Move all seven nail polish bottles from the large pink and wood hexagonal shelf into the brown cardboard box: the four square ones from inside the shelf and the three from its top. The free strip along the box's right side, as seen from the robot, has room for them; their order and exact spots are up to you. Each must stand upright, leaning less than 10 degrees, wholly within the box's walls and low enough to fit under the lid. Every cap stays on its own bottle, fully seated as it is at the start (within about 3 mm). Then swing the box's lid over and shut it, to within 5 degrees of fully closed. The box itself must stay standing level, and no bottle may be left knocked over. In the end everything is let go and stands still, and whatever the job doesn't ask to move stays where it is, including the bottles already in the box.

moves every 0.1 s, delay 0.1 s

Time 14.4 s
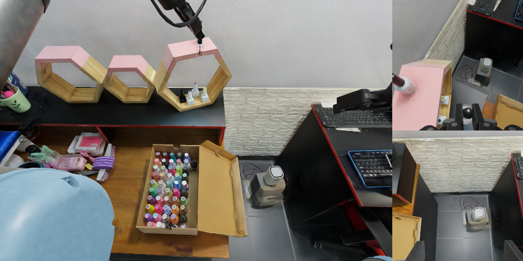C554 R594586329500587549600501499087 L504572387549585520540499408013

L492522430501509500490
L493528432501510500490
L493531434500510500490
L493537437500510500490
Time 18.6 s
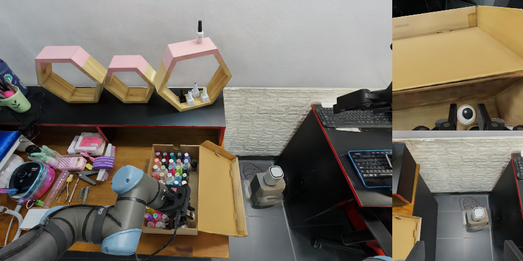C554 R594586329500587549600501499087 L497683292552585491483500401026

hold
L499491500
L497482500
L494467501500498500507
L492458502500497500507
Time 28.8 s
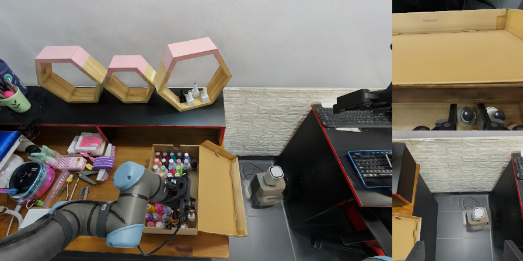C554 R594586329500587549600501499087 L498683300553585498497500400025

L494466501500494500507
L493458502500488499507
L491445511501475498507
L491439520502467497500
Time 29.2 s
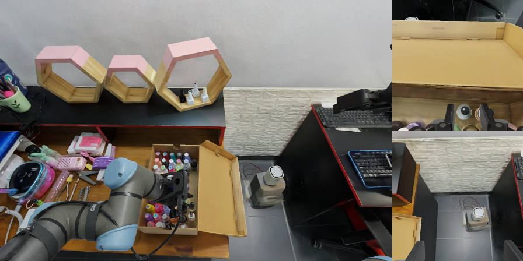C554 R594586329500587549600501499087 L496671300554584503507499400032

L495444539502460497500
L498454553502460498500
L503468567503461498500
L505474572503463498500
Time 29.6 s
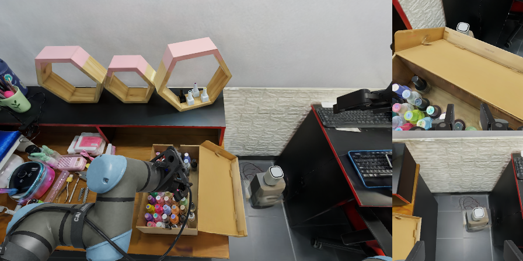C554 R594586329500587549600501499087 L494652315548582531552501415032

L506479574503464498500
L506479575503464499500
L506479574503464499500
L506479574503464498500
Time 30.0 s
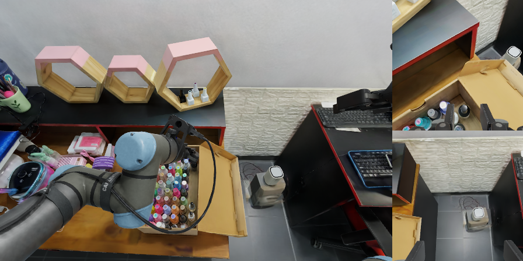C554 R594586329500587549600501499087 L496644342530580552585503447032

L506479574503464498500
L506479574504464498500
L506480574503464499500
L505480573503464498500
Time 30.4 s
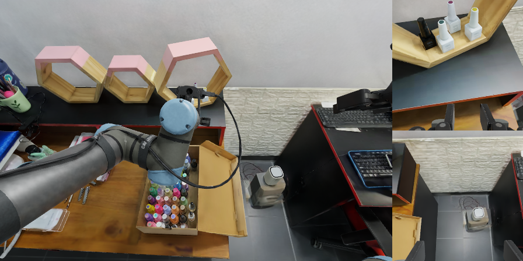C554 R594586329500587549600501499087 L498636369505577564599502490032

L502483566503467499500
L499486559503470499500
L495493541502479500500
L494497529501486500500
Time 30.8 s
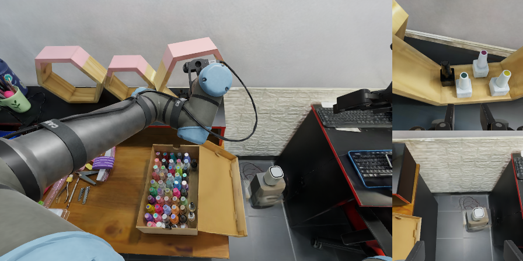C554 R594586329500587549600501499087 L498630392480575563595500530032

L495501512500494500500
L498500506
hold
hold
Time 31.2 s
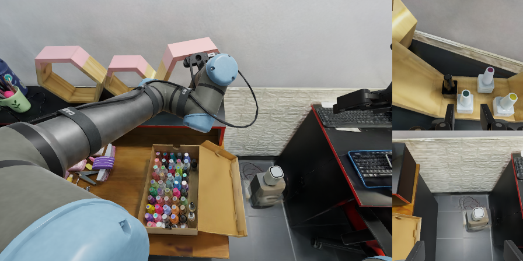C554 R594586329500587549600501499087 L497630397475575562592500539032

hold
L497506506500502500500
L495513512500503500500
L492522519500503500500
L492526521
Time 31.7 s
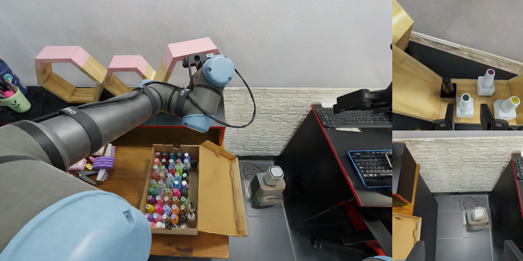C554 R594586329500587549600501499087 L496633400476574562593499536032

L493522517
L495515512
L498507506500501500467
L499504504500501500467
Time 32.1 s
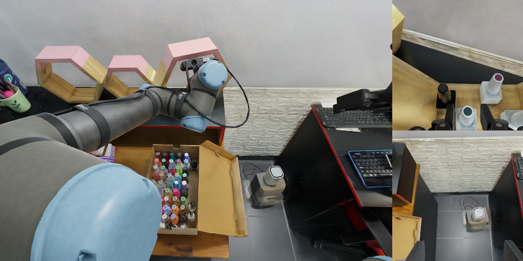C554 R594586329500587549600501499087 L493640405477575562593500536032

L500501501500501500468
L499501500500500501483
L499501500500500501483
L499501500500500500483
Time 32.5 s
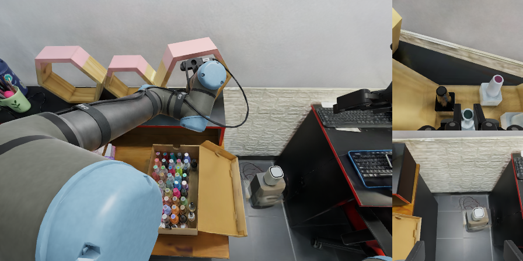C554 R594586329500587549600501499087 L493640406477574563594500535017

hold
hold
L502494493
L504487487
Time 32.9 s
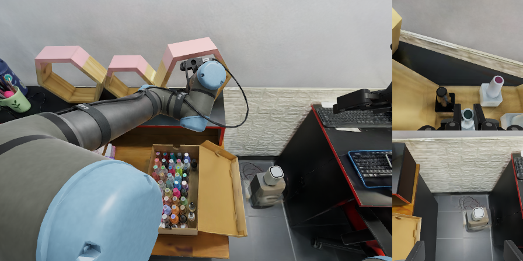C554 R594586329500587549600501499087 L493640406477574563594499535017

L505482472500506501490
L505481463501513501490
L504488448500525500490
L503494442500533500490
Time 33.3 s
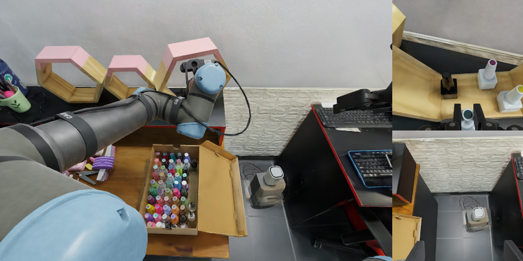C554 R594586329500587549600501499087 L495636398481575564596500528017

L500500434500539500490
L500500432501541500490
L500501430501541499490
L500501430501542500490
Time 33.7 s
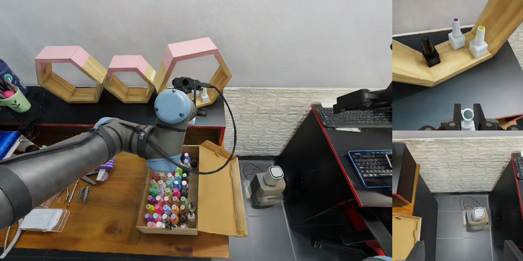C554 R594586329500587549600501499087 L496636372516575564597500477017

L500504431501541500490
L499507431501542500490
L499512432500541500490
L499515433500542500490
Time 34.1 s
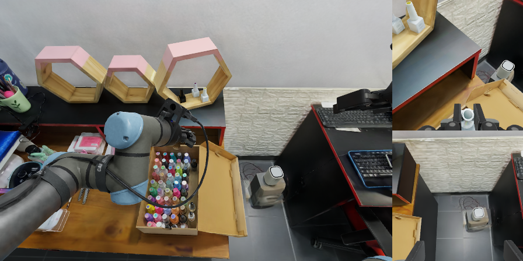C554 R594586329500587549600501499087 L497638346546575548572499431017

L500520434501541500490
L499523435501542500484
L499525442501538500484
L498524449500534500485
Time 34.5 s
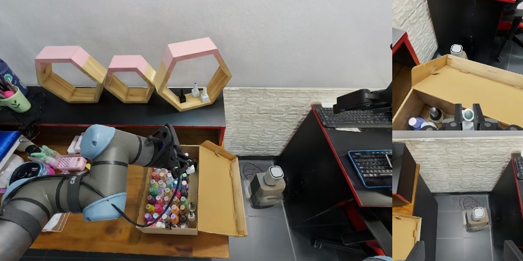C554 R594586329500587549600501499087 L497646322564574518528499404014

L499518464501524500486
L499513474501517500486
L499506489501508500486
L499503495500503500490
